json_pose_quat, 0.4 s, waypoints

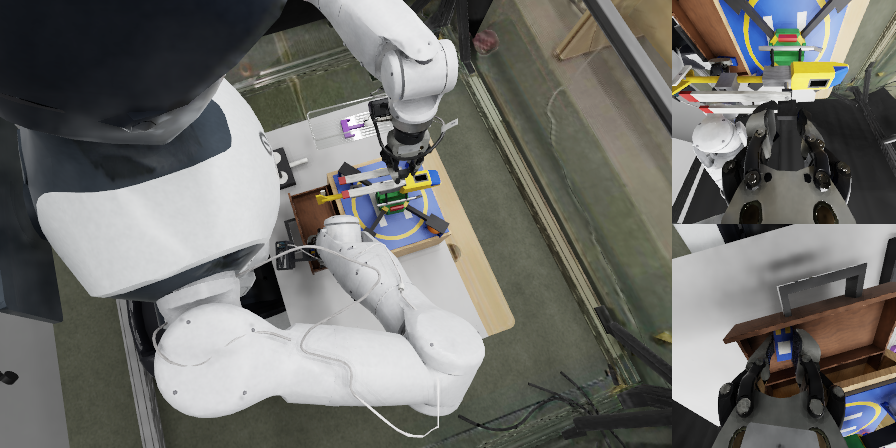R 162 -53 97, -21 21 -95, 24 96 16, 24. L 380 -5 343, -2 -26 -97, 99 -10 0, 26. Camera 145 -257 1072, 8 25 -96, 95 -32 0
{"right": {"position": [0.162, -0.053, 0.097], "rotation": [0.119, -0.111, -0.982, -0.096], "gripper": 0.024}, "left": {"position": [0.380, -0.005, 0.343], "rotation": [0.089, 0.736, 0.664, -0.096], "gripper": 0.026}}

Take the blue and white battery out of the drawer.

{"right": {"position": [0.162, -0.055, 0.096], "rotation": [0.119, -0.111, -0.982, -0.094], "gripper": 0.040}, "left": {"gripper": 0.000}}
